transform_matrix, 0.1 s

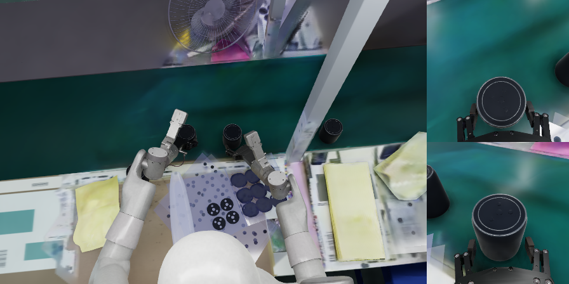R 565 -115 33, 81 42 -41, 46 -89 0, 71. L 591 74 64, 63 -32 -71, -45 -89 0, 70. Camera 33 -3 1293, 40 -2 -92, -9 -100 -2
right matrix: 0.367 0.460 0.809 0.565 0.187 -0.888 0.420 -0.115 0.911 -0.003 -0.412 0.033; gripper: 0.071
left matrix: 0.634 -0.447 0.631 0.591 -0.314 -0.894 -0.318 0.074 0.706 0.004 -0.708 0.064; gripper: 0.070

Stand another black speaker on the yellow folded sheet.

right matrix: 0.364 0.459 0.811 0.579 0.183 -0.889 0.421 -0.107 0.913 -0.005 -0.407 0.030
left matrix: 0.632 -0.450 0.631 0.599 -0.317 -0.893 -0.319 0.070 0.707 0.001 -0.707 0.063; gripper: 0.071
